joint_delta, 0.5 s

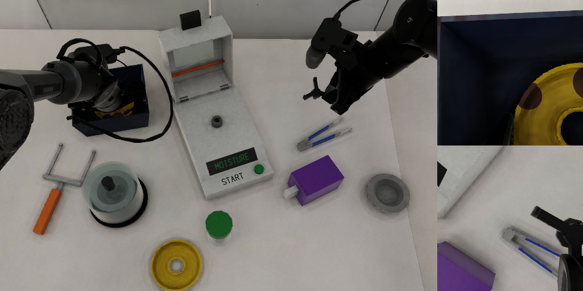R joints 4 111 -82 18 52 -65, 423 -179 141, 16 30 -94, 88 -48 0, 6. L joints -13 129 -78 30 20 -50, 482 229 26, 43 9 -90, 20 -98 0, 86. Camera 3 7 713, 49 1 -87, 1 -100 0

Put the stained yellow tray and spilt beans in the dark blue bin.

R500500500500500500494 L500503503502497498494
